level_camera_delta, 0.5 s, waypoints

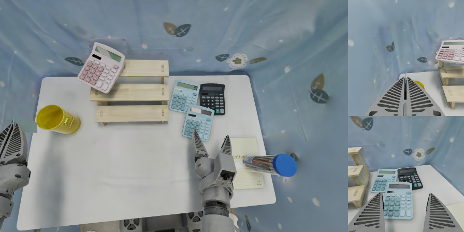R 176 533 84, 18 54 82, 98 0 -21, 112. L -390 418 76, -29 40 87, 95 25 20, 2. Camera 663, 7 96 28, 100 -8 0

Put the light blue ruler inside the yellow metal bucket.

R481560569498500500506 L495495551502483472498
